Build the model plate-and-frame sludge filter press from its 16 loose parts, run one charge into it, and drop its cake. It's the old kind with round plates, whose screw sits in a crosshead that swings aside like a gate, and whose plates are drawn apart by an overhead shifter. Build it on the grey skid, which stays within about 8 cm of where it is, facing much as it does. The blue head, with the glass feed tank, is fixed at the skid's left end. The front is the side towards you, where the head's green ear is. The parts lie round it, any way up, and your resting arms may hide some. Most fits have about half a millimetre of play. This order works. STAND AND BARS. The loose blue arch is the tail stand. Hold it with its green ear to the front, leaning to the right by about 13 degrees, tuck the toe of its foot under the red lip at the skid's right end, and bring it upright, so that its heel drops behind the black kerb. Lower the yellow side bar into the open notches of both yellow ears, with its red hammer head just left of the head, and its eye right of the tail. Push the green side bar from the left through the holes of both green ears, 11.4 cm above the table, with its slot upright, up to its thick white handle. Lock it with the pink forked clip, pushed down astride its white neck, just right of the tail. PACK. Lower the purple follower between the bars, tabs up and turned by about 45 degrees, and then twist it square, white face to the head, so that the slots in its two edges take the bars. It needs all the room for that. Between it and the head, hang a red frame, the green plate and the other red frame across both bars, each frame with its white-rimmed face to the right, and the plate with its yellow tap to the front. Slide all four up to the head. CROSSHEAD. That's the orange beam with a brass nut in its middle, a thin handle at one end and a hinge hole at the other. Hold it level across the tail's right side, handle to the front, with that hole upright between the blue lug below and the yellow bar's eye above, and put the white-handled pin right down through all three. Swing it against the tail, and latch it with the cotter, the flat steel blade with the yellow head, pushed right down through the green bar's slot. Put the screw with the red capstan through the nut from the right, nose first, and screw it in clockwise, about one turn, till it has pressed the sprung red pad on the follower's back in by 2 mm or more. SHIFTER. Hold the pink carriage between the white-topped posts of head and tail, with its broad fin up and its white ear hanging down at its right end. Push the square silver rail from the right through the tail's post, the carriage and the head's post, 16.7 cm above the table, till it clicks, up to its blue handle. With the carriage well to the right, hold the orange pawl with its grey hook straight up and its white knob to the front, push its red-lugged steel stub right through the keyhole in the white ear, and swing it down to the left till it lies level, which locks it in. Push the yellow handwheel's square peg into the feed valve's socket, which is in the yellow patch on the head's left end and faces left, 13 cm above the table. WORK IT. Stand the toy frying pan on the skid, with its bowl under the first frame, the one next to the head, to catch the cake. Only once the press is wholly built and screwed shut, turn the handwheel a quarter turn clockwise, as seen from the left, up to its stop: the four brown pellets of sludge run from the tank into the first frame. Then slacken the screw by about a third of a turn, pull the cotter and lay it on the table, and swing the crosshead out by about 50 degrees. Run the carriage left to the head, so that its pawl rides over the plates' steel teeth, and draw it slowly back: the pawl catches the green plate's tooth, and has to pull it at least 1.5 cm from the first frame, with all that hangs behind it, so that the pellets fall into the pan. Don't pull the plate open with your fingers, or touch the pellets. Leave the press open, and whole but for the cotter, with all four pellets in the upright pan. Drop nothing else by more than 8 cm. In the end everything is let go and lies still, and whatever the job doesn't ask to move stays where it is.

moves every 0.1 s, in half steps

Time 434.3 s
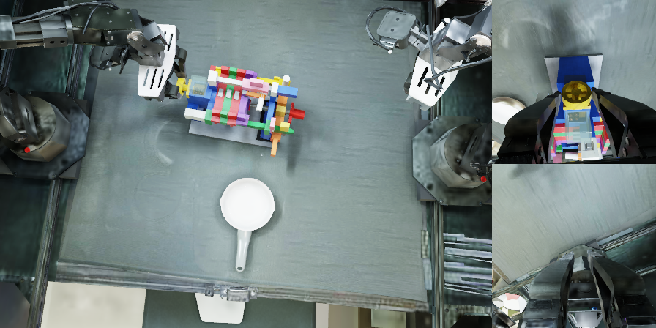C577 R575694330489599505549501587016 L467727344521598495518502598036

L499498494489500498490
L501496496491500497490
L500500500500500500490
L500500500500500500490
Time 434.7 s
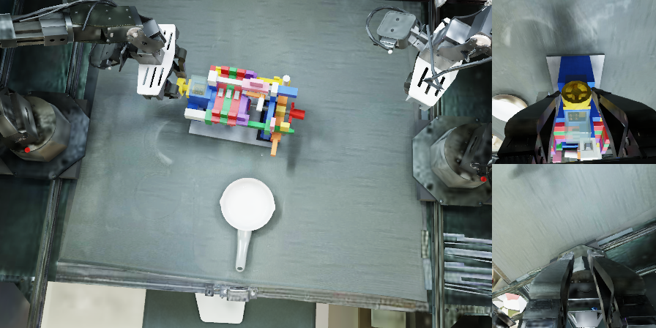C577 R575694330489599505549501587016 L467727344521597492517504598036

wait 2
L502498498500500500519
L500500500500500500519
L500500500500500500517
hold
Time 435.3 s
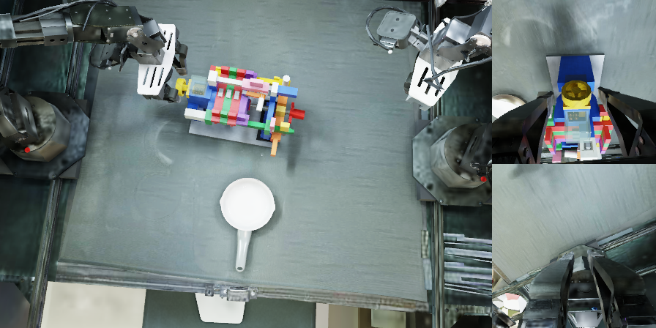C577 R575694330489599505549501587016 L467727344521597492517504598054

hold
hold
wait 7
R478496500502486498521 L496476501
R456490501503474493521 L490450502
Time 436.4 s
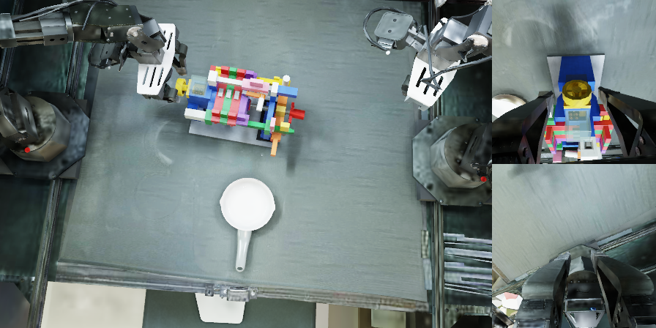C577 R573694330490599505546500589030 L467726344520598492518505598054

R420486497505456491512 L480434503489498506500
R399484492507444491500 L470428505480494511500
R375490478506434489500 L466470502455488524500
R361498468506430489500 L468508493435484533500
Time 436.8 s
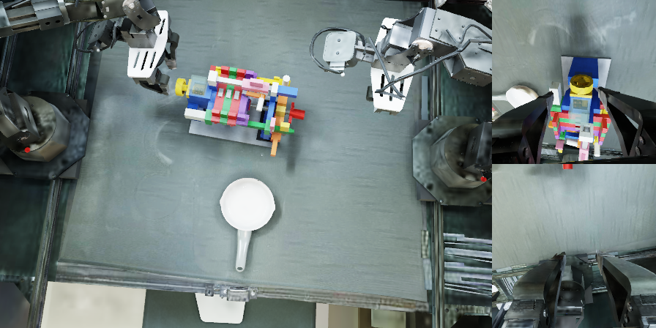C577 R555693328496600506512495599036 L462718343511596475513524596054

R356510451506428489500 L476526492418480534500
R361518442509428490500 L484520490412478529500
R371526428509432490500 L496504503409476515500
R375534419507434491500 L504494512408476507500
